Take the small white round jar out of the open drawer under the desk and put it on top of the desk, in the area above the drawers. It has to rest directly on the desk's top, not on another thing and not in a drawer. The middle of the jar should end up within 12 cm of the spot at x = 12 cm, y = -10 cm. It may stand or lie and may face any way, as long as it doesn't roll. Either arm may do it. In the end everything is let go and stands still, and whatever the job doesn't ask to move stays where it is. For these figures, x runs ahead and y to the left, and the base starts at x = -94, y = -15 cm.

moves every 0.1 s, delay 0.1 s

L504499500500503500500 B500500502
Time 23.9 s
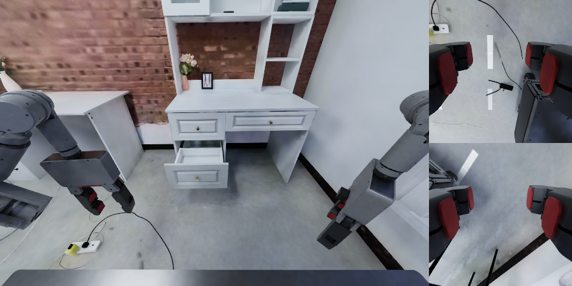C534 R607639312498600501574501567106e657571288 L394638333502600501600498500106e355574301 E500534

L507498499501506499500
L515495499502514498500e493487498
L523493498502520498500e494482500
L528491498503524498500
L530490498504528497500
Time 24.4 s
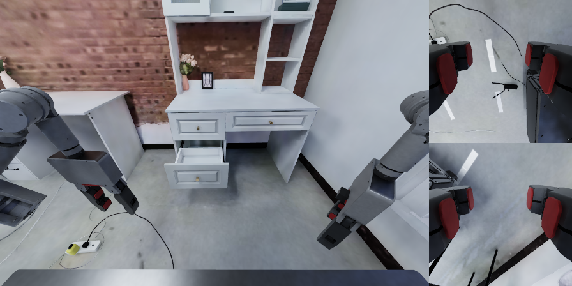C534 R607639313498600501574501567106e657571288 L404634333506600504596495473106e355570302 E500534

L532490498504529497500
L531491498504528497500e507492506
L531490498504528497500e506492505
L531490498504529497500
L531490498504529497500
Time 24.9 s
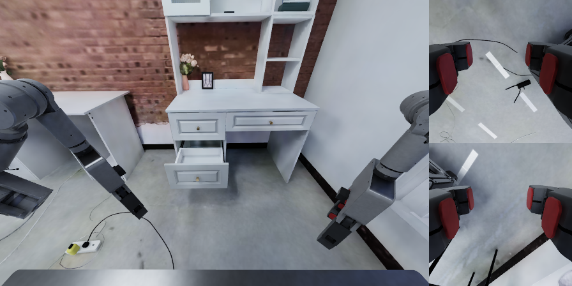C534 R607639312498600501574501567106e657571288 L419629332514599507571494430106e359567305 E500534

L531490499504528497500
L531490499504528497500
L532490498504529497500
L529491498503526497500
L526492498502522497500
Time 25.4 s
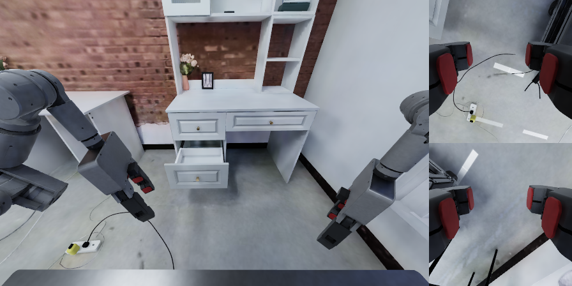C534 R607639312498600501574501567106e657571288 L437623332523597504521499402106e369565310 E500534

L518495499502515498500
L512497499501509499500
L505499499500504500500
hold
hold
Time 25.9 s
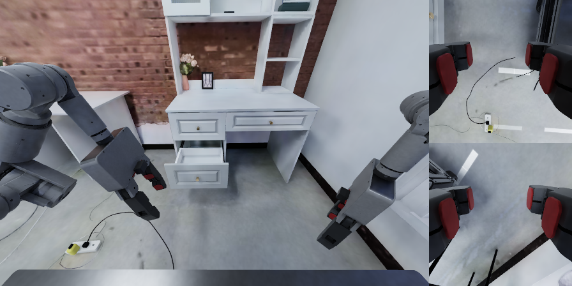C534 R607639312498600501574501567106e657571288 L444621331526596502505500400106e373564312 E500534

hold
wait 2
B505498500
B510497500
B514496499
B517494499
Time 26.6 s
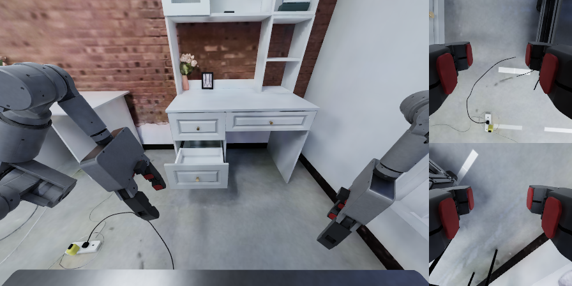C534 R607639313498600501574501567106e657571289 L443621332526597502505500400106e374564313 E500534

B518494499
B519493499
B519493499
B519493499
B519493499
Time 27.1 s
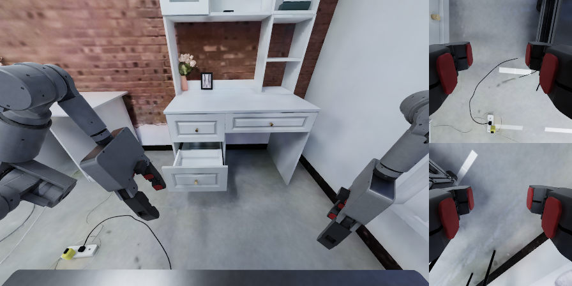C534 R609638314498600501574501567106e659570290 L445620332526597502505500400106e375563312 E500534

B519494499
B519494499
B519494499
B519493498
B519493498
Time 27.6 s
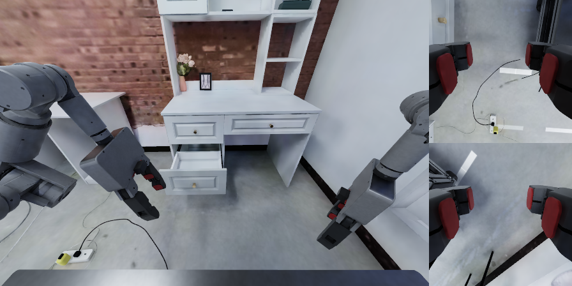C534 R607640316498600501574501567106e657572292 L443622334526597502505500400106e373566314 E500534

B519493499
B519493499
B518493498
B518493499
B518493499
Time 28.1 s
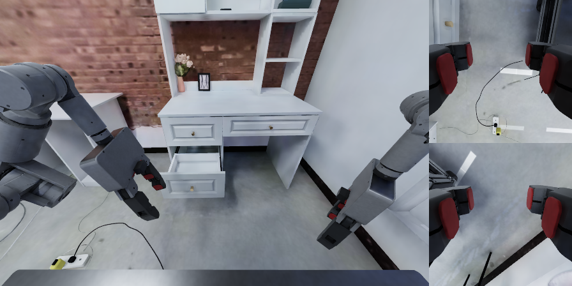C534 R607638315498600501574501567106e657569291 L443619333526597502505500400106e373563314 E500534

B519493498
B519493498
B519494499
B519494499
B519494499
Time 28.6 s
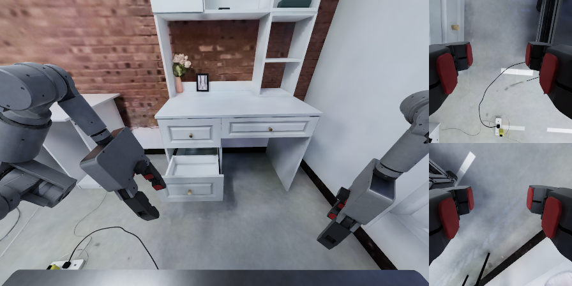C534 R606642317498600501574501567106e656573292 L442624335526597502505500400106e372567315 E500534

B519493498
B519493498
B519493498
B519493499
B518493499
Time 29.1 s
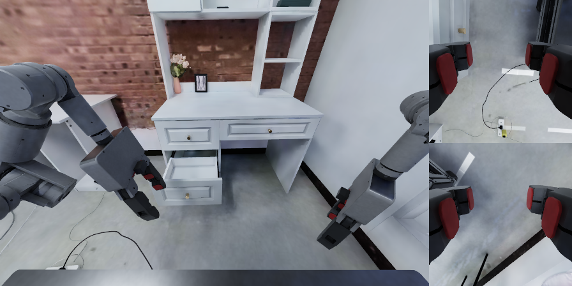C534 R606640315498600501574501567106e656571290 L443621333526597502505500400106e373565313 E500534

B518493499
B518493499
B519494498
B519494498
B519494498
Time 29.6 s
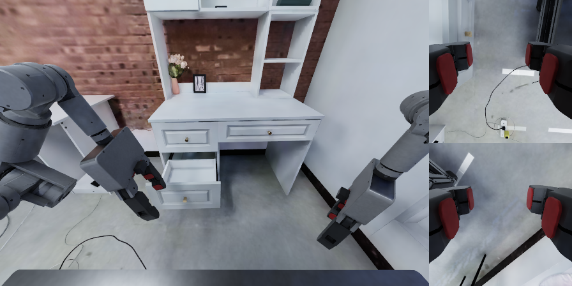C534 R605640312498600501575501567106e655571288 L442621332526597502505500400106e372565312 E500534

B519493499
B519493499
B519493499
B519493499
B519493498
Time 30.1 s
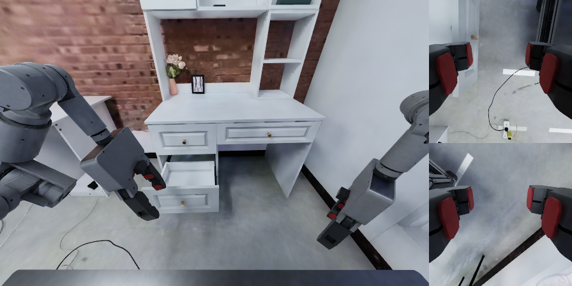C534 R607641313498600501575501567106e657572289 L443622332526597502505500400106e373566313 E500534

B519493498
B519493498
B518493499
B518494499
B518494499
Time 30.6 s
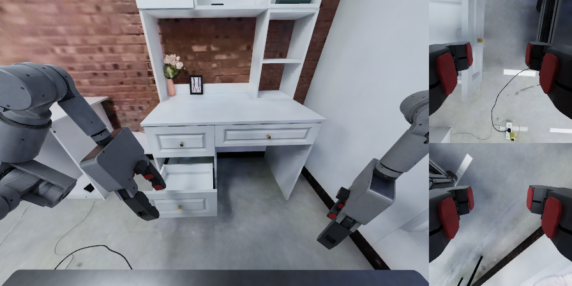C534 R607640315498600501575501567106e657572290 L444622334526597502505500400106e374566314 E500534

B519494499
B519493498
B519493498
B519493499
B519493499
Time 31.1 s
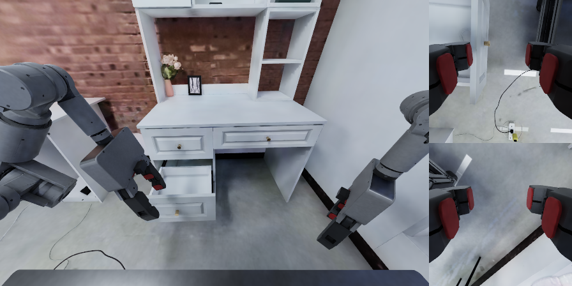C534 R607639317498600501574501567106e657571293 L443621335526597502506500400106e373565315 E500534

B519493498
B519493498
B519493499
B519494499
B519494499
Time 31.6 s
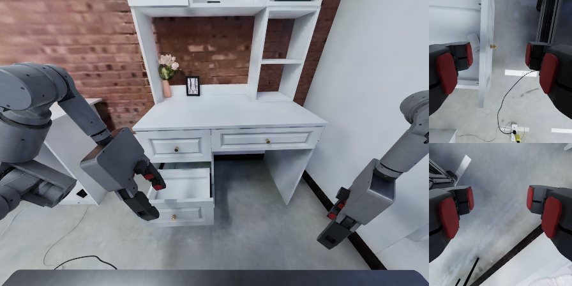C533 R607638313498600501574501567106e657569289 L443619331526597502505500400106e373563312 E500534

B519494498
B518493498
B518493498
B518493499
B519493499
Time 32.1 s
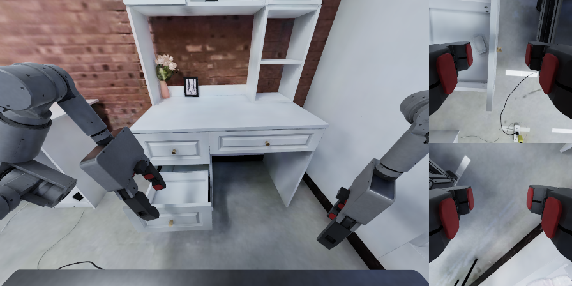C534 R607641315498600501574501567106e657572291 L443622333526597502505500400106e373566313 E500534

B519493499
B519493499
B519493499
B519494498
B519494498
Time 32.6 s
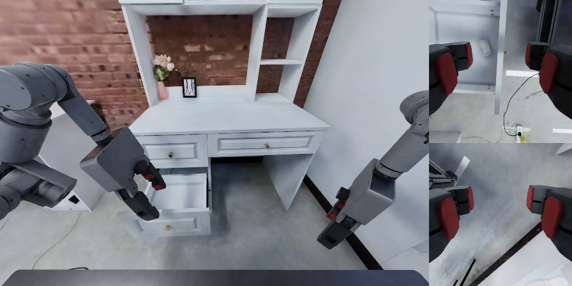C534 R608640316498600501574501567106e658572292 L445622334526597502505500400106e375566315 E500534

B519494498
B519493499
B519493499
B519493499
B519493499
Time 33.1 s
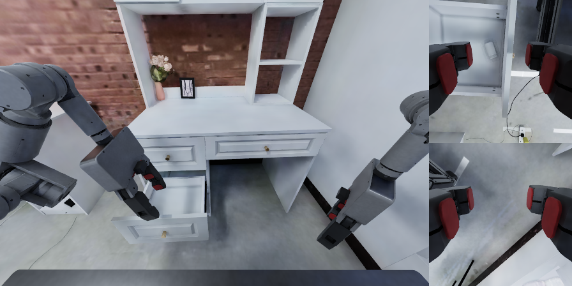C534 R610639314498600501575501567106e660571290 L447621333526597502505500400106e377565314 E500534

B518493498
B518493498
B518493499
B519494499
B519494498
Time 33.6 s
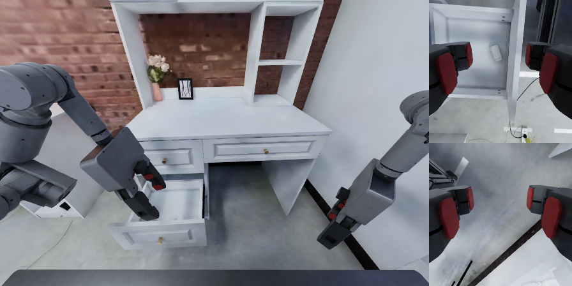C534 R607639314498600501574501567106e657571290 L444621333526597502505500400106e374565314 E500534

B519494498
B519493499
B519493499
B514494499
B509496499
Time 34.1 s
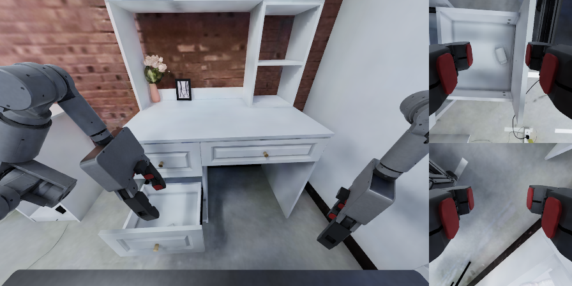C534 R608641316498600501575501567106e657573291 L444623335526597502505500400106e374566315 E500534

B505498499
hold
hold
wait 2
L500501500500503500500
L500501500500505500500
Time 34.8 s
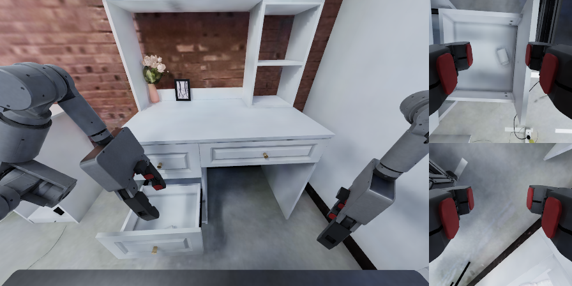C534 R606637313498600501574501568106e656569289 L442619330526597502504500400106e373563310 E500534

L500502501501510501500
L500504502501515501500
L499505502501518501500
L499506502501521501500
L500506502501522501500
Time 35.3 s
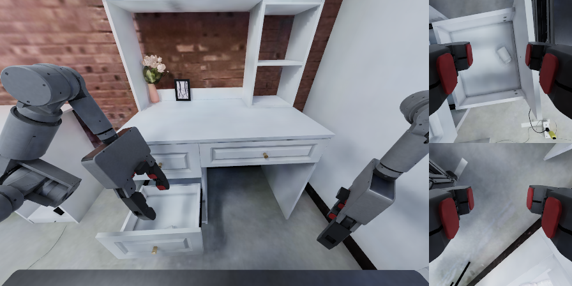C534 R606637313498600501574501568106e656569289 L442622331524597496475502403106e375563311 E500534

L500507501501521501500
L499508501501521501500
L499509501501522501500
L499511501501522502500e515503503
L500512501501522502500e515503503
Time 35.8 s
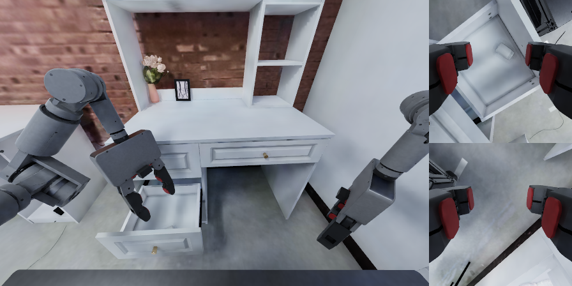C534 R606637313498600501574501568106e656569289 L441626331518598489438503421106e381563312 E500534

L500514500501521501500
L499516499501521501500
L499521498501522501500
L500525497501522501500
L500535494501520502500
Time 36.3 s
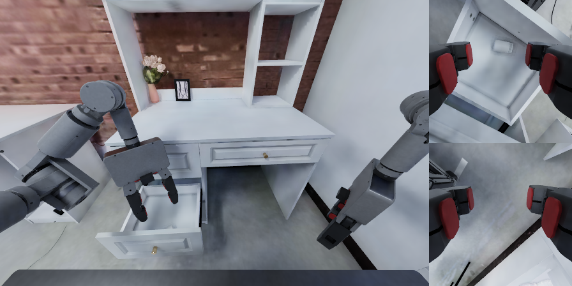C534 R606637313498600501574501568106e656569289 L440636331510598485412502453106e385568313 E500534

L500543492501518501500
L500538492500511500500
L500532493500504500500
L500521495
L500511497
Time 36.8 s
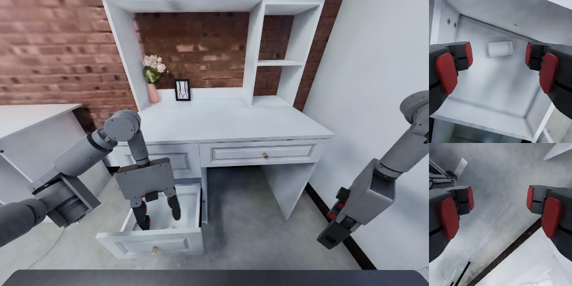C534 R606637313498600501574501568106e656569289 L440653327506599484405501470106e386577311 E500534

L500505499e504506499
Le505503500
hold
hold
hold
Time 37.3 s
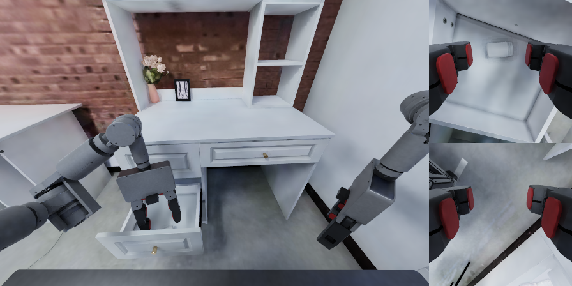C534 R606637313498600501574501568106e656569289 L440656327506599484405501470106e386580310 E500534

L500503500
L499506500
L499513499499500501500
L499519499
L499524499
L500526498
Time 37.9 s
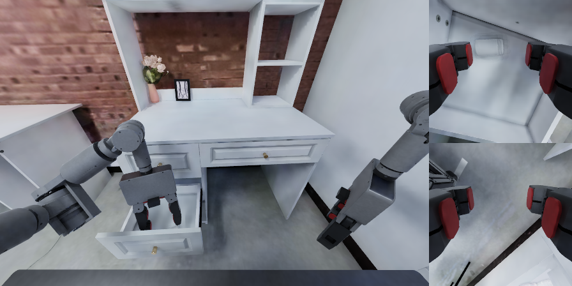C534 R606637313498600501574501568106e656569289 L440662327505598484405500470106e385583309 E500534

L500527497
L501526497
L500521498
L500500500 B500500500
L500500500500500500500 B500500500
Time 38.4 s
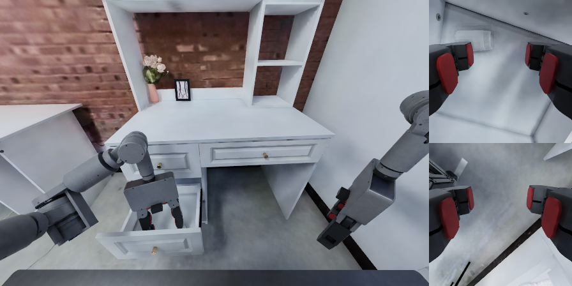C534 R606637313498600501574501568106e656569289 L441668328506599485405501470106e384588307 E500534

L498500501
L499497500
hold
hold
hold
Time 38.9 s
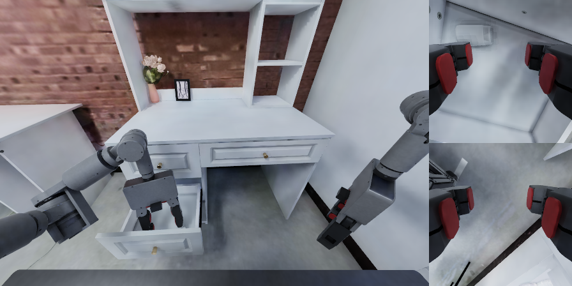C534 R606637313498600501574501568106e656569289 L441668328506599485405501470106e385587308 E500534

L502498500
L504497499499501499500
L509495498498502498500
L514494498498502498500
L518495497497502497500
L519496496497503497500
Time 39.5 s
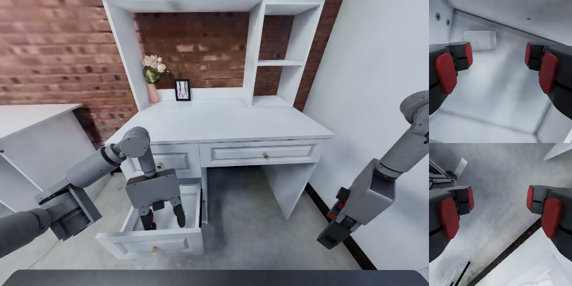C534 R606637313498600501574501568106e656569289 L446666327508598481404503472106e388585309 E500534

L517498497498502498500
L514499498498501498500e513502500
L508500499e509503499
L505501499499501499500
L502500499
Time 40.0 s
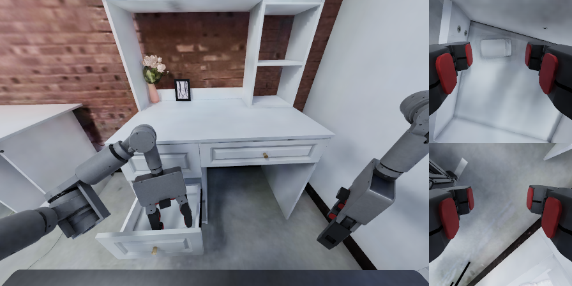C534 R606637313498600501574501568106e656569289 L452665326511597479404506474106e392585310 E500534

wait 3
L501501500
L500502500
L500502499
L501503499
L501503500
